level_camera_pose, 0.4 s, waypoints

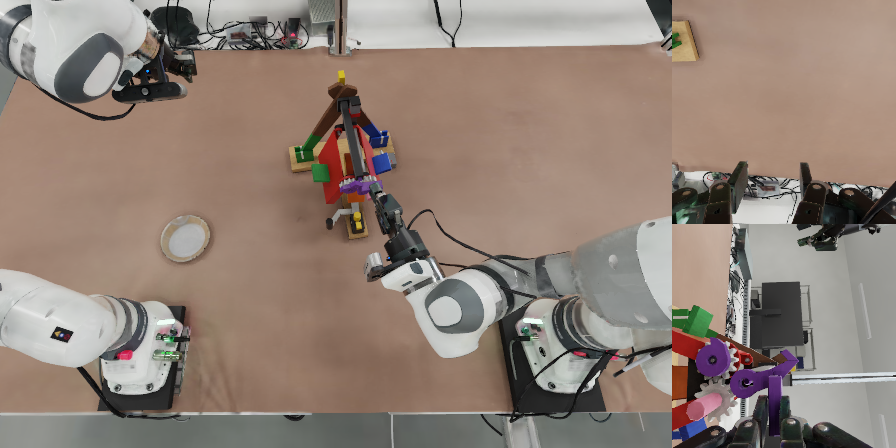R 79 644 318, -39 -2 92, -1 -100 -3, 11. L -362 575 567, -6 90 43, -99 1 -17, 44. Camera 934, -1 94 35, 100 1 0
R520661330461498592499400497011 L410644392494590543401501483044

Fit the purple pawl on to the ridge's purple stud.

R519662331457496590503400496000 L409644392494590543401501484045
